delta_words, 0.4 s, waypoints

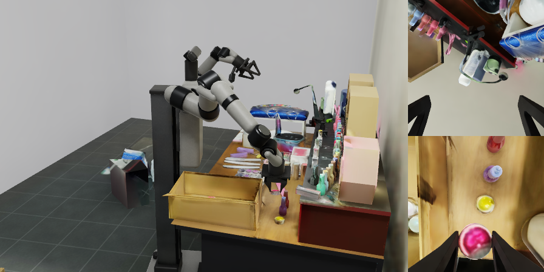R 265 746 1470, 7 96 27, 98 -1 -21, 34. L 259 481 2214, 79 61 -6, -24 41 88, 89. Base. Camera 890, 0 34 94, 100 0 0

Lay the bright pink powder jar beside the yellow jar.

R right 1 down 53 near 3 tipaway 0 close 7 L close 1 B500500500
